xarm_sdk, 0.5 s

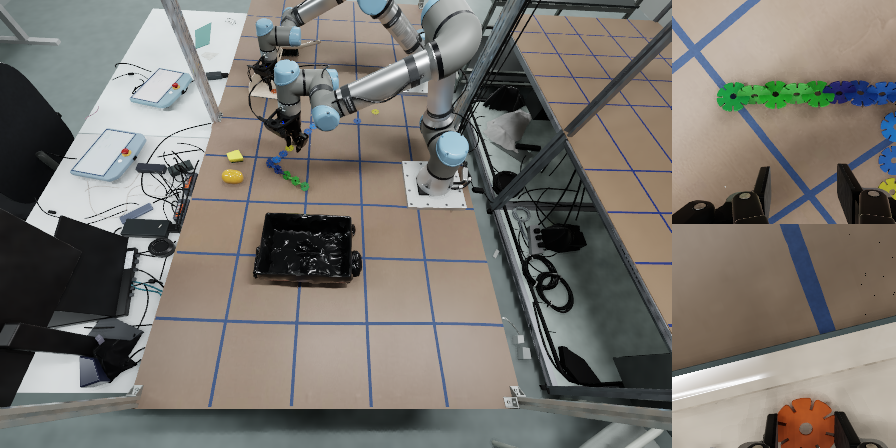R 758 -212 16, 0 0 -100, 94 -34 0, 38. L 596 333 175, 0 0 -100, 82 -57 0, 44. Camera 460 1130 1018, -3 -48 -88, -100 -1 5
right.set_servo_cartesian([758.3, -212.2, 16.1, 179.9, 0.1, 70.1])
right.set_gripper_position(368)
left.set_servo_cartesian([596.4, 333.3, 175.0, -179.9, 0.0, 55.0])
left.set_gripper_position(429)

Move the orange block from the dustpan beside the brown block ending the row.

right.set_servo_cartesian([718.5, -195.0, 81.6, 179.9, 0.2, 70.0])
right.set_gripper_position(331)
left.set_servo_cartesian([596.5, 333.3, 175.1, -179.8, 0.0, 55.0])
left.set_gripper_position(425)
